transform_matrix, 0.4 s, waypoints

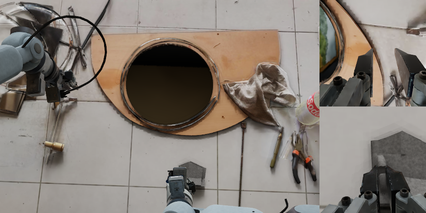R 269 -68 17, 49 -6 -87, 13 -98 14, 9. L 500 305 186, 3 -22 -98, -12 97 -22, 24. Camera 135 -1 1331, 27 2 -96, 8 -100 0
right matrix: 0.863 0.128 0.488 0.269 0.178 -0.982 -0.057 -0.068 0.472 0.136 -0.871 0.017; gripper: 0.009
left matrix: -0.992 -0.125 0.026 0.500 -0.128 0.967 -0.220 0.305 0.002 -0.221 -0.975 0.186; gripper: 0.024

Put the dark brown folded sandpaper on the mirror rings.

right matrix: 0.863 0.129 0.488 0.269 0.178 -0.982 -0.056 -0.071 0.473 0.135 -0.871 0.038; gripper: 0.000
left matrix: -0.992 -0.125 0.027 0.500 -0.127 0.967 -0.219 0.305 0.001 -0.221 -0.975 0.186; gripper: 0.025
